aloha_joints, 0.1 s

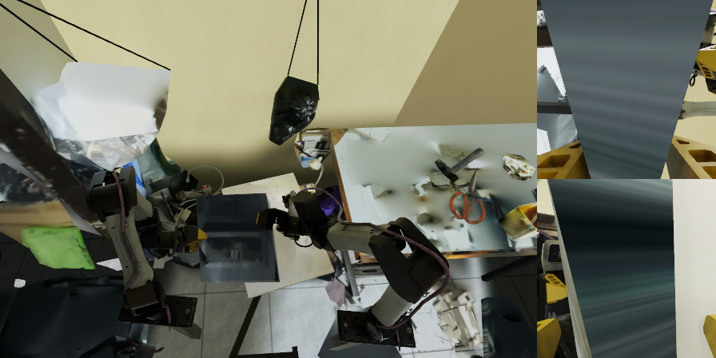R joints 41 99 42 15 -24 51, 268 11 52, 25 75 -61, 13 -65 -75, 94. L joints 21 133 45 -58 76 57, 220 223 -2, 15 -98 -14, 1 -14 99, 44. Camera -130 4 916, 55 2 -83, 8 -100 2
[0.366, 2.321, 0.790, -1.004, 1.320, 0.994, 0.46, 0.711, 1.728, 0.732, 0.268, -0.414, 0.889, 1.00]

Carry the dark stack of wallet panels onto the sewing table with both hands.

[0.366, 2.314, 0.782, -0.973, 1.298, 0.989, 0.45, 0.749, 1.750, 0.760, 0.257, -0.388, 0.922, 1.00]
